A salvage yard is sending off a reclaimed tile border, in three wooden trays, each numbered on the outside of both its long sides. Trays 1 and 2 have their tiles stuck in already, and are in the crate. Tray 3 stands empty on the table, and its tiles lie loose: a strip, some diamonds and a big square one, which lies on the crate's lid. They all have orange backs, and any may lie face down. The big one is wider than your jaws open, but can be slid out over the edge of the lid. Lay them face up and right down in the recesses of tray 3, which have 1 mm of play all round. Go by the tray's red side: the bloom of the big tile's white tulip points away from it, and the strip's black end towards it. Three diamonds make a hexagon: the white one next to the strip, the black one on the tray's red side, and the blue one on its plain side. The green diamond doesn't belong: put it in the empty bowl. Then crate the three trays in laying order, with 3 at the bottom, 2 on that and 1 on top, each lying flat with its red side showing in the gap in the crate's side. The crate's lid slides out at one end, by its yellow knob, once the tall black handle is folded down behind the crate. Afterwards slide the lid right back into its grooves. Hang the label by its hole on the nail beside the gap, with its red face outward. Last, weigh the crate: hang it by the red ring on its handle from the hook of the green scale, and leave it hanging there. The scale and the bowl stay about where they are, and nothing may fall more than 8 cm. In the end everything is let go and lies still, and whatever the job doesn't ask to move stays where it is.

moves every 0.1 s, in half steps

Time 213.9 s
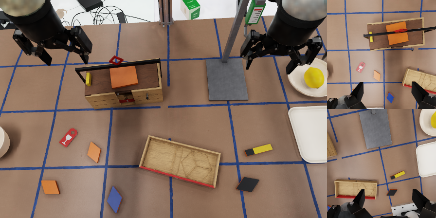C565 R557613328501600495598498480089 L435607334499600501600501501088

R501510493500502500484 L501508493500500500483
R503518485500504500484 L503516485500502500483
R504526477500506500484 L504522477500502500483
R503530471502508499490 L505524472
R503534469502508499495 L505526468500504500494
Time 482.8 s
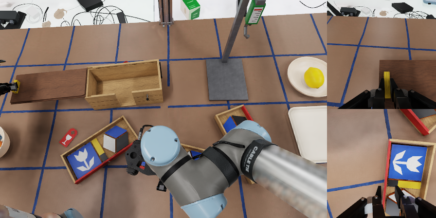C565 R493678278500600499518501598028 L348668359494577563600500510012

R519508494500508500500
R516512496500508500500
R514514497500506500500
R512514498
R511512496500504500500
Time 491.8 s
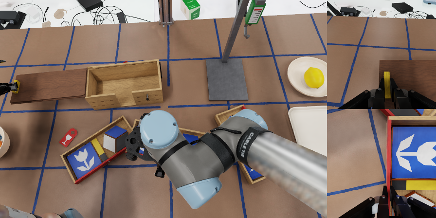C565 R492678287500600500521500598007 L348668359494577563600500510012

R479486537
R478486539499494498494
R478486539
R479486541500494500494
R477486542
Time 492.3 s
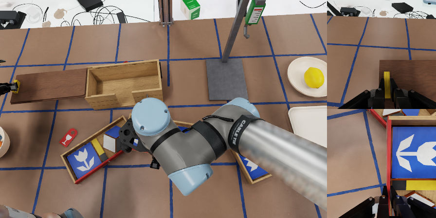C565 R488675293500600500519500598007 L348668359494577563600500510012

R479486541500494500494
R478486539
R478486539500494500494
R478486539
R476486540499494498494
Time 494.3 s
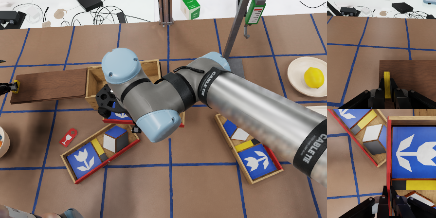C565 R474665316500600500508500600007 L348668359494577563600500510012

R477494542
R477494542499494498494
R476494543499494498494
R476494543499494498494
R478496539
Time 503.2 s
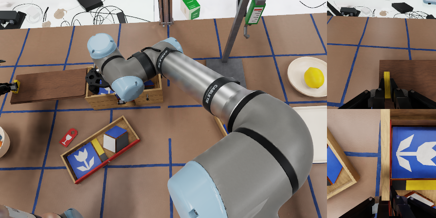C565 R452691351500600500491500600007 L348668359494577563600500510012

R500510500
R500510500
R500510500
R500510500
R500510500
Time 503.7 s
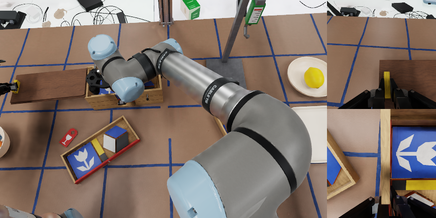C565 R452692352500600500491500600007 L348668359494577563600500510012

R500510500
R500510500
R500510500
R500508500
R500506500
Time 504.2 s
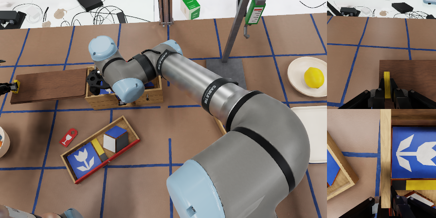C565 R452693352500600500491500600007 L348668359494577563600500510012

hold
hold
hold
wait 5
R502500499500498500514
R502500499500498500512
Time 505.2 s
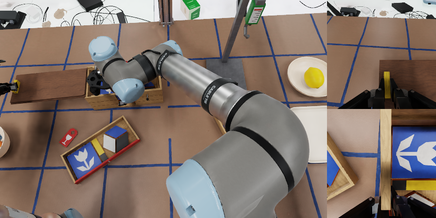C565 R452694352500600500491500600007 L348668359494577563600500510012

R500500500500498500512
R500500500500500500512
hold
hold
hold
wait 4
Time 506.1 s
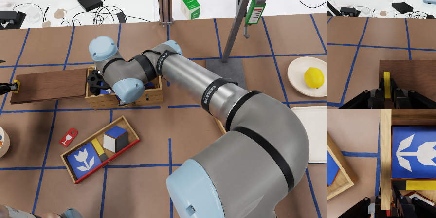C565 R452694352500600500491500600019 L348668359494577563600500510012

hold
R502488499
R502476499
R502464499
R500452500
R498446501
R498444501
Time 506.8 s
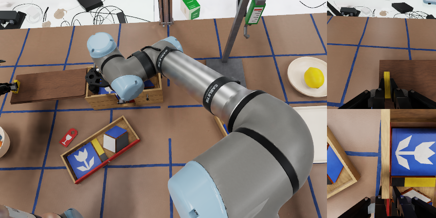C565 R453689351501600499491501600019 L348668359494577563600500510012

R498448501
R498448501
R500448500
R500446500
R500446500
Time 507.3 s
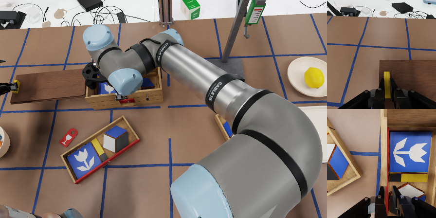C565 R453683352501600499491501600019 L348668359494577563600500510012

R500444500
R498444501
R498448501
R500448500501498502510
R504448498501498502510
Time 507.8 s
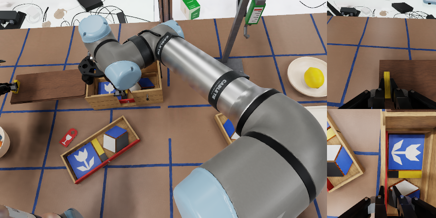C565 R453675352501600499491501600019 L348668359494577563600500510012

R505446497501496502510
R507446496500496500510
R508446498
R506452499
R517464498500492500500
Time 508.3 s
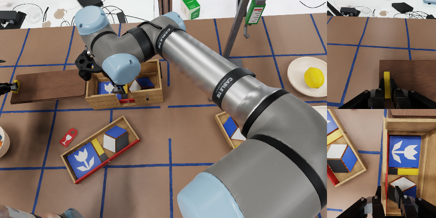C565 R453668351501600499489501599029 L348668359494577563600500510012

R527476495501488502500
R536486492501484502500
R542494489501484502500
R543498488500482500500
R545498487500482500500
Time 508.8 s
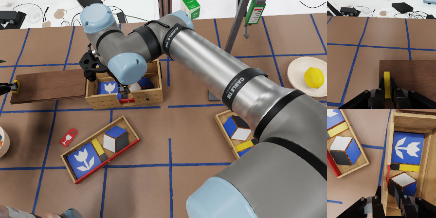C565 R457666350500600499483501599029 L348668359494577563600500510012

R547500486500482500500
R545500487502482499500
R546500488503482501500
R546500488503482501500
R548500488501482502500
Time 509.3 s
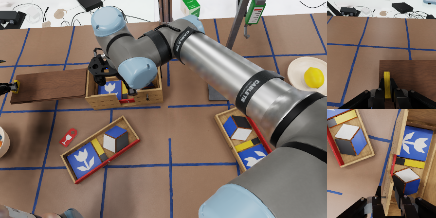C565 R464667348501600499474501597029 L348668359494577563600500510012

R548500488500480500500
R550500487500480500500
R549500485500480500500
R549502485500480500500
R540500490500484500500
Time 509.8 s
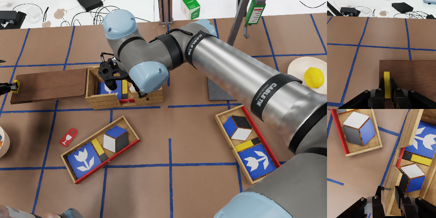C565 R471667346501600499465501593029 L348668359494577563600500510012

R540500490500484500500
R540500490501484502500
R543500488501484502500
R545502487501482502500
R547502486500482500500
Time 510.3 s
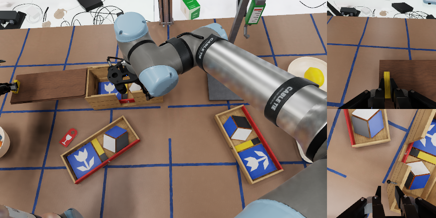C565 R478668344500600499456501590029 L348668359494577563600500510012

R547502486500480500500
R550502487500480500500
R540500490500484500500
R540500490502484499500
R540500490503484501500
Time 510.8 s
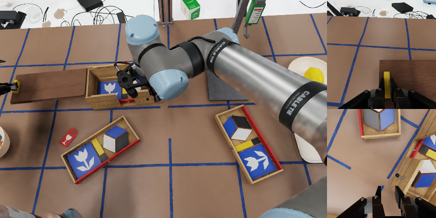C565 R484669342501600499448501585029 L348668359494577563600500510012

R543500488503482501500
R545502487501482502500
R547502486500482500500
R549502485500480500500
R549502485500480500500
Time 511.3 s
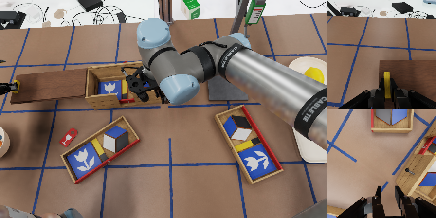C565 R491669340500600499440501580029 L348668359494577563600500510012

R540500490500484500500
R540500490500484500500
R540500490500484500500
R543502488501484502500
R545502487501482502500
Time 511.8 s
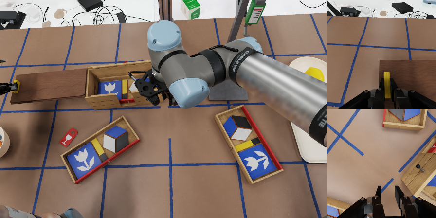C565 R497670338501600499433501575029 L348668359494577563600500510012

R547502486501482502500
R549502485500480500500
R549502485500480500500
R539500488500484500500
R539500488502484499500
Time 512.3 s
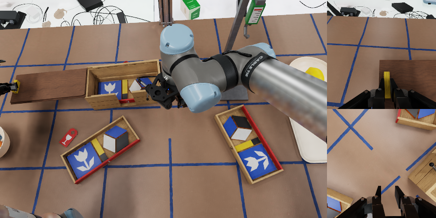C565 R503670336500600499427501568029 L348668359494577563600500510012

R540502490502484499500
R543502488502482499500
R547502486500482500500
R547502486501480502500
R549502485501480502500
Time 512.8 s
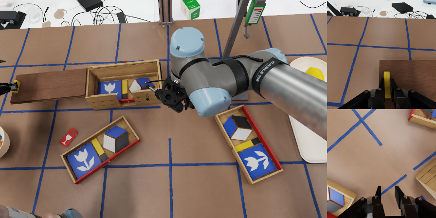C565 R509671334501600499421501562029 L348668359494577563600500510012

R549502485501480502500
R539502488500484500500
R539502488500484500500
R540502490500484500500
R543502488500484500500
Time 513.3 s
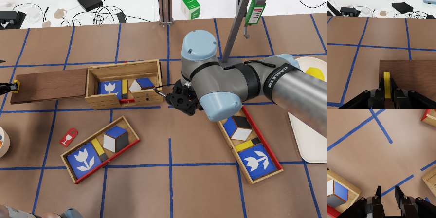C565 R516671332500600499416501554029 L348668359494577563600500510012

R545502487500482500500
R547502486500482500500
R549502485500480500500
R549502485503480501500
R539502488503484501500
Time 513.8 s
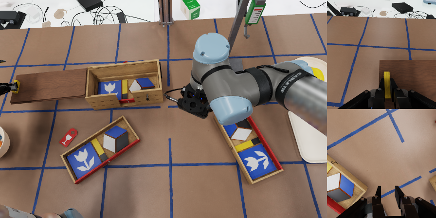C565 R522672330500600499411501546029 L348668359494577563600500510012

R539502488503484501500
R540502490500484500500
R543502488500484500500
R545502487500482500500
R547502486500482500500
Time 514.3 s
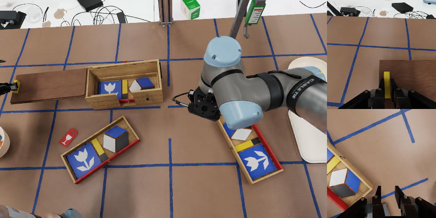C565 R529673328500600500407500538029 L348668359494577563600500510012

R549504485500480500500
R549504485500480500500
R539502488500484500500
R539502488500484500500
R539502488501484502500
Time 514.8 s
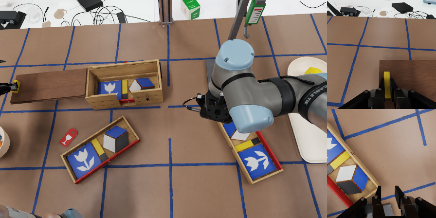C565 R535673326500600499404501529029 L348668359494577563600500510012

R543502488501482502500
R545502487501482502500
R547502486500482500500
R549504485502480499500
R549504485502480499500
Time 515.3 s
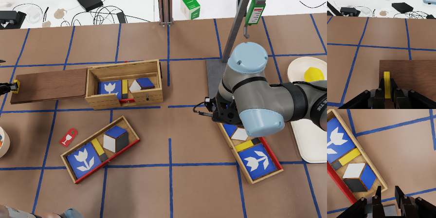C565 R542674324500600499402500520029 L348668359494577563600500510012

R539502488502484499500
R539502488500484500500
R539502488500484500500
R542502486500482500500
R545504487500482500500
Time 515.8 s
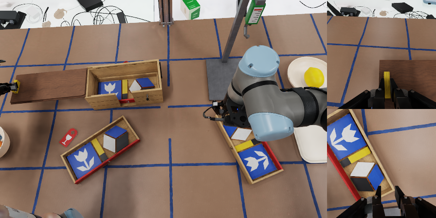C565 R547674323500600500401500512029 L348668359494577563600500510012

R547504486500482500500
R549504485500480500500
R549504485500480500500
R539502488501484502500
R539502488501484502500
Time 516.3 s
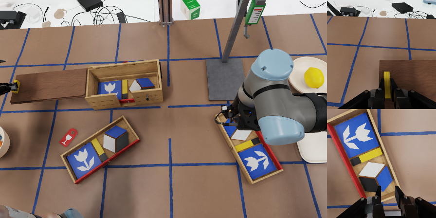C565 R555675321500600499400500502029 L348668359494577563600500510012

R539502488503484501500
R542502486502484499500
R544504485502482499500
R547504486500482500500
R549504485500480500500
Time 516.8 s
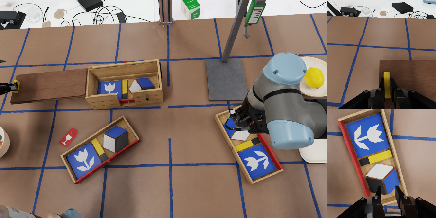C565 R561675319500600500400500493029 L348668359494577563600500510012

R549504485500480500500
R539502488500484500500
R539502488500484500500
R539502488500484500500
R542504486500482500500
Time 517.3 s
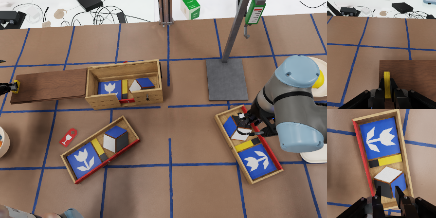C565 R567676317500600500401500484029 L348668359494577563600500510012

R541504487500484500500
R542504486500482500500
R541504487500484500500
R541502487502484499500
R537502489502484499500
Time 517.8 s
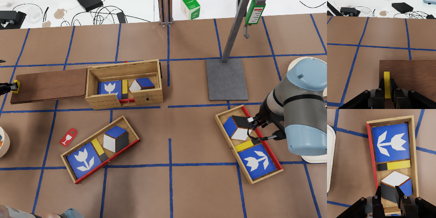C565 R573677315500600499403500476029 L348668359494577563600500510012

R534502488502486499500
R529506491500488500500
R525512491500490500500
R519514494500492500500
R517516493501494502500
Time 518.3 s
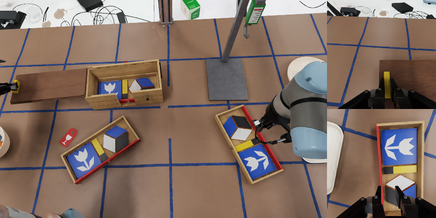C565 R577678314500600500405500470029 L348668359494577563600500510012

R513516495
R511516496500496500500
R511516496
R510514497500496500500
R509514495
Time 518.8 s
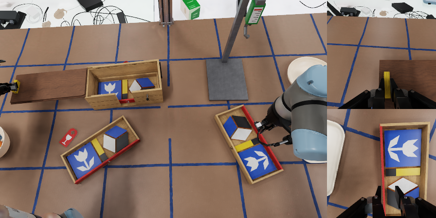C565 R579680313500600500405500468029 L348668359494577563600500510012

R509512495
R507510496500496500500
R507510496
R505508497
R505508497
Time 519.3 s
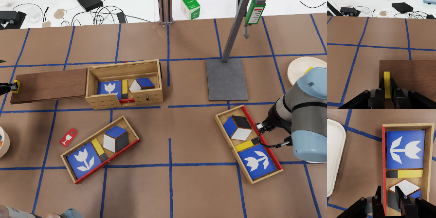C565 R580681313500600500406500467029 L348668359494577563600500510012

R505508497
R505508497500498500500
R505508497
R505508497
R505508497500496500500
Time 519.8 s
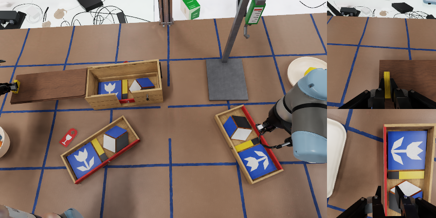C565 R581682313500600500406500466029 L348668359494577563600500510012

R505508497
R505508497
R505506497
R504504498
R502504499
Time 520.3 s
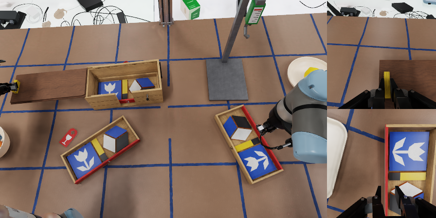C565 R581683312500600500406500465029 L348668359494577563600500510012

hold
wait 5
R501508497
R501516497
R501522497
R501526497
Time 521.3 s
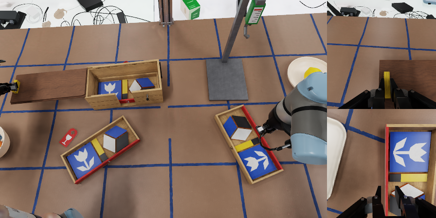C565 R581685312500600500406500465029 L348668359494577563600500510012

R501528497
R501526497
R501524497
R501522497
R501520497
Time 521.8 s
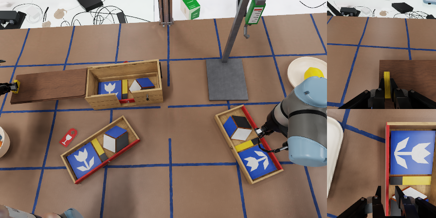C565 R582689312500600500406500465029 L348668359494577563600500510012

R502518499
R500516500
R500514500
R500514500
R500512500
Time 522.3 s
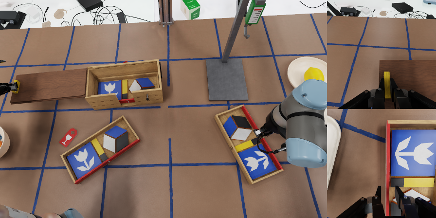C565 R582691311500600500406500465029 L348668359494577563600500510012

R500510500
R500510500
R500508500
R500508500
R500508500
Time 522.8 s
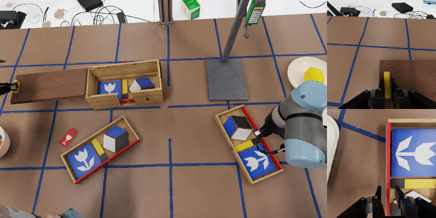C565 R582693311500600500406500465029 L348668359494577563600500510012

R500508500
R500508500
R500508500
R500508500
R500508500
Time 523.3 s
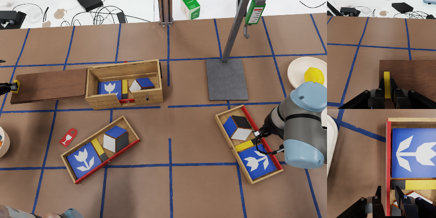C565 R582694311500600500406500465029 L348668359494577563600500510012

R500506500
R500506500
R500504500500498500472
R500504500500498500472
R500502500500498500472
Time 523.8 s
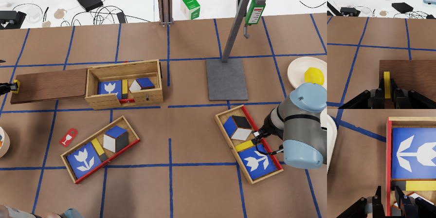C565 R582695311500600500407500464022 L348668359494577563600500510012

hold
R500500500500500500485
R500500500500500500494
R500500500500500500494
R500500500500500500494
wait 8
R500488500
R500476500
R500464500
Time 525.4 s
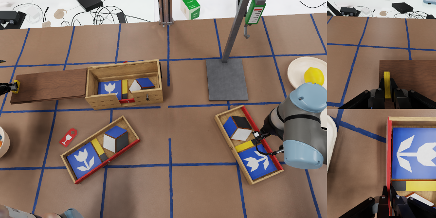C565 R582694311500600499407500464007 L348668359494577563600500510012

R500462504
R496458505502502499494
R492458507502504499494
R488454507502506499494
R485452506500506500494
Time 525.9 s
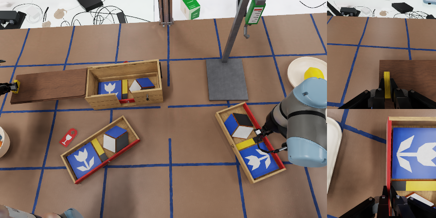C565 R581689311500600500406500465007 L348668359494577563600500510012

R483450507500508500494
R483454507500506500494
R475462509500510500494
R470470512502512499494
R462476514502516499494
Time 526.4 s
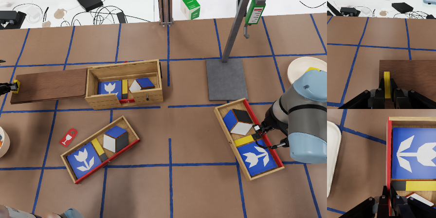C565 R578683312500600499405500469007 L348668359494577563600500510012

R459480516502516499494
R456482515500518500494
R454482516500518500494
R454484516500518500494
R464486513500514500494
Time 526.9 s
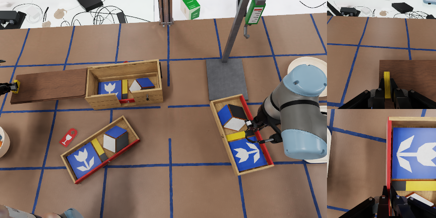C565 R572680314500600500402500478007 L348668359494577563600500510012

R464488513500514500494
R462488514500516500494
R459488513500516500494
R456486515500518500494
R453486514502518499494
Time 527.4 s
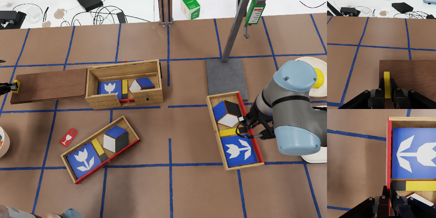C565 R566679316500600499401500486007 L348668359494577563600500510012

R453486514503518501494
R451486515502520499494
R461488512500516500494
R460488515500516500494
R460488515500516500494
